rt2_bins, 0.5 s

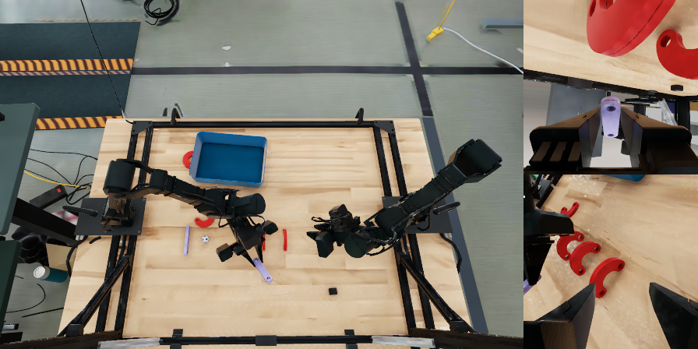R -64 -150 93, 25 76 -59, 57 -61 -54, 43. L -149 24 76, -77 -40 -50, 50 -86 -7, 21. Camera -289 18 1036, 40 -1 -92, -1 -100 1

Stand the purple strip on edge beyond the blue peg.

0 129 122 133 129 147 104 154 140 110 130 135 145 164 255
